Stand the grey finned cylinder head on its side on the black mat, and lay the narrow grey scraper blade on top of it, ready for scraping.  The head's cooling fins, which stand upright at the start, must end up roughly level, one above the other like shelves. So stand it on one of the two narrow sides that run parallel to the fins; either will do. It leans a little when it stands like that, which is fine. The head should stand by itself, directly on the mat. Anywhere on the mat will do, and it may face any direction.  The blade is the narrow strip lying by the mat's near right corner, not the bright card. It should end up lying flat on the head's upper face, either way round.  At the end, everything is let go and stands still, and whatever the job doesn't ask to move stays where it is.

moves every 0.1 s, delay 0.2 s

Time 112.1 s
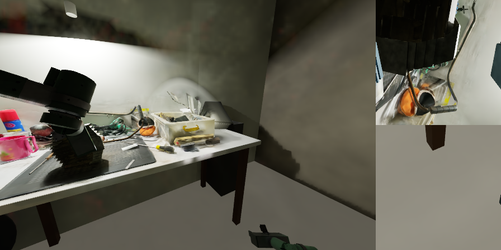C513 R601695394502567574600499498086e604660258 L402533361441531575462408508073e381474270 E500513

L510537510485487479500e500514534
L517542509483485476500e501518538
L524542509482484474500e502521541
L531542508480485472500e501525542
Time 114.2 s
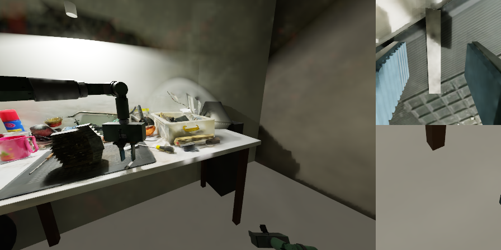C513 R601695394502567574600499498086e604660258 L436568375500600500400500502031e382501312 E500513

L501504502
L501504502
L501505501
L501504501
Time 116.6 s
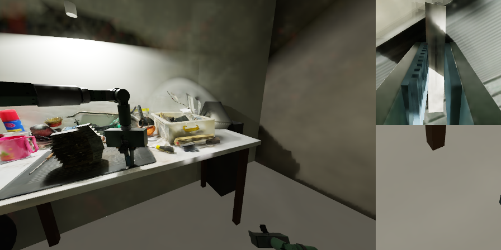C513 R601695394502567574600499498086e604660258 L437574375500600500400500501010e381503313 E500513

L500500500500500500491
L498484500500502500491
L495468500500503500491
L486460500501508499491
L479458500502513498491
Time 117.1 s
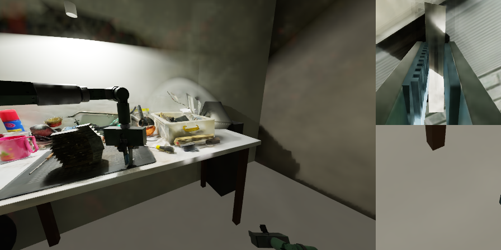C513 R601695394502567574600499498086e604660258 L435568375500600499400500503010e381502312 E500513

L476456499502515498491
L475456499502515499491
L475457500502515499491
L475456500501515498491
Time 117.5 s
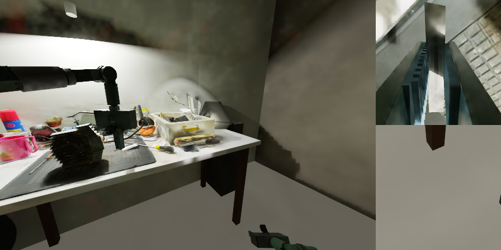C513 R601695394502567574600499498086e604660258 L425550375502600501403502525010e379498308 E500513

L475456500501514498491
L476457500502515499491
L476456500502515498491
L476457499502514498491
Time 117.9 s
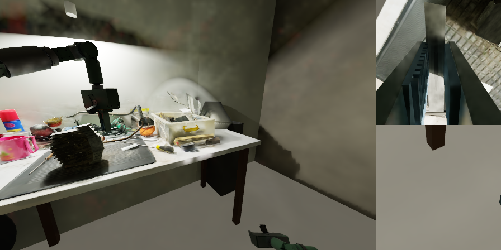C513 R601695394502567574600499498086e604660258 L414530375505600503412503548010e380496307 E500513

L487477499501508499491
L498495499
hold
hold
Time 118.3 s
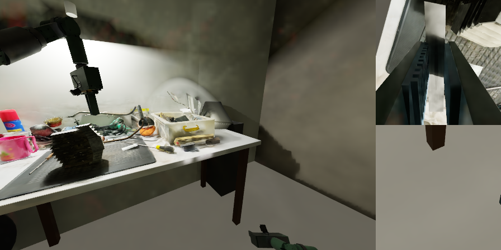C513 R601695394502567574600499498086e604660258 L408519375508600504419504559010e384495307 E500513

hold
L495501500500501500491e498501500
L481503501500505500491e487502498
L465507501501510499491e475505495
L454512500502514498491e463508492
L447515498502516498491e459510490
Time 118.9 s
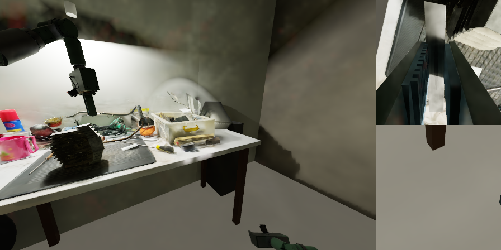C513 R601695394502567574600499498086e604660258 L400520375508600504425503566010e379497306 E500513

L446516497501515498491e461511490
L452516496501514498491e465512490
L463514495502512499491e470511490
L477510497501507499491e481507493
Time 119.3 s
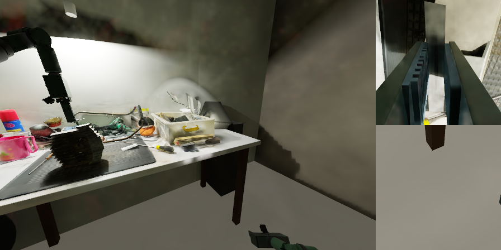C513 R601695394502567574600499498086e604660258 L378527374512599503443504582010e365501303 E500513

L490504499e493503497
hold
hold
hold
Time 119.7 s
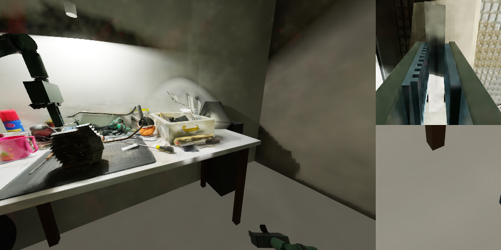C513 R601695394502567574600499498086e604660258 L372530373513599503448504586010e359503301 E500513

hold
L501502500
L501503500
L501504500
L501504501
L501504501
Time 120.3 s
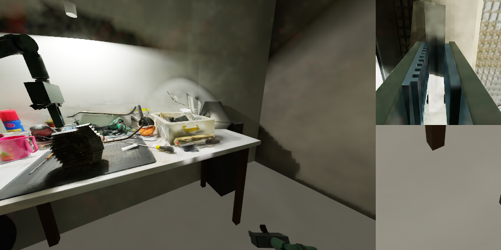C513 R601695394502567574600499498086e604660258 L373531373513599503449504586010e358503301 E500513

L501504500
L501504500e498496495
L501504501e499496495
L501503500
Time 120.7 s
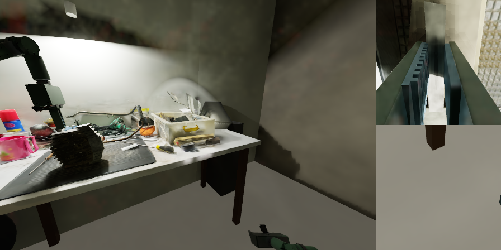C513 R601695394502567574600499498086e604660258 L374533373513599503449504586010e357503300 E500513

L501504500
L501504501
L501504500
L500504500
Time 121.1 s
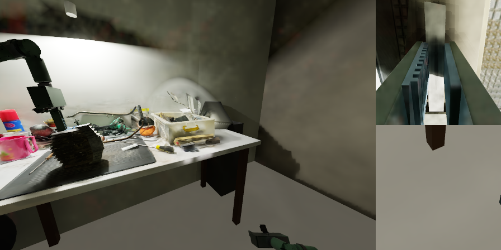C513 R601695394502567574600499498086e604660258 L374534374513599503449504586010e356503299 E500513

L500504500
L501504500
L501504500
L500504500
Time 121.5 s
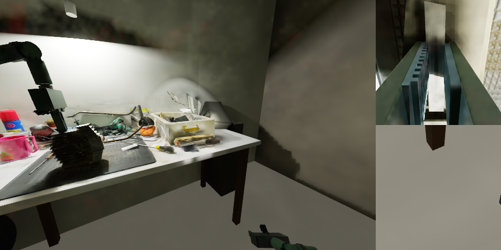C513 R601695394502567574600499498086e604660258 L374536374513599503449504586010e355503299 E500513

L500504501
L500500500
L500500500
hold
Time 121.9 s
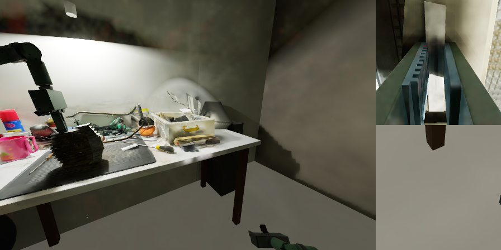C513 R601695394502567574600499498086e604660258 L374537374513599504449503586010e355503298 E500513

hold
L500500500500500500517
L500500500500500500517
L500501500500500500508
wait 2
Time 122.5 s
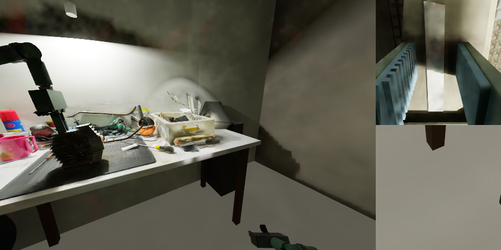C513 R601695394502567574600499498086e604660258 L374537374513599504449503586026e355503298 E500513

hold
L499493500
L498486499
L497474499500500500514
L496464499500500500514
L498479500
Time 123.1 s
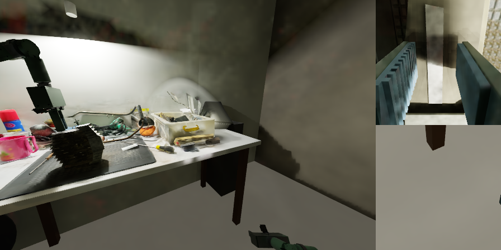C513 R601695394502567574600499498086e604660258 L373531373513599504449504586036e358502300 E500513

L501496500
hold
hold
hold
